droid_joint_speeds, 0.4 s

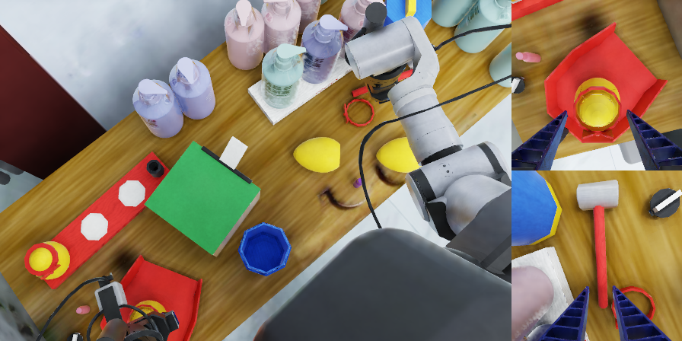R joints -21 -19 -24 -67 -3 77 3, 310 -475 39, 1 -27 -96, -91 39 -11, 33. L joints 4 27 -19 -118 18 83 80, 259 210 93, 24 -8 -97, -31 -95 0, 79. Camera 173 -1 1135, 15 -14 -98, -68 -73 0

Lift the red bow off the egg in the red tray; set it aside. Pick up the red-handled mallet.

[-0.08, -0.03, 0.00, 0.32, 0.00, -0.24, -0.02, 0.74, 0.02, -0.01, 0.00, -0.01, -0.02, -0.02, 0.00, 0.28]
